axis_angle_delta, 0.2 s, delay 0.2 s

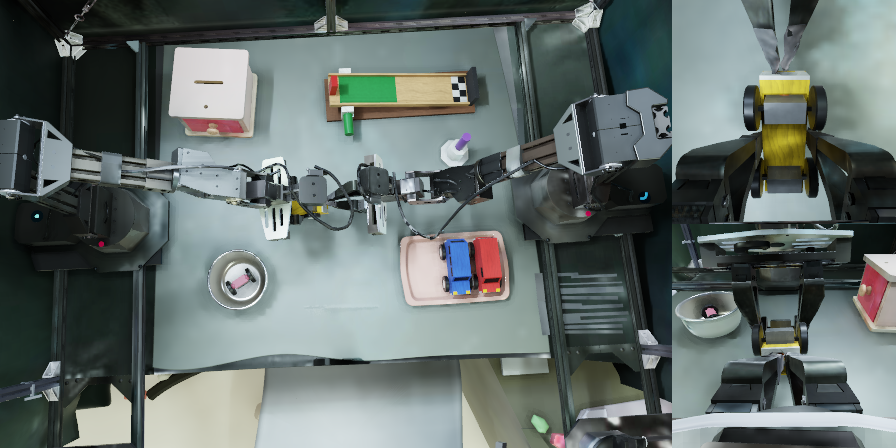R 2 23 92, 2 94 -35, 100 -2 -1, 0. L 0 87 70, 1 -41 -91, -100 0 -1, 36. Camera -213 25 1029, 18 -1 -98, -6 -100 0

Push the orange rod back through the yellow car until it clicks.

right position: -0.2 -2.3 1.2; rotation: 0.52 -0.57 0.63 0.9
left position: 0.0 -0.3 0.2; rotation: -1.00 0.05 0.06 0.9; gripper: 0.0
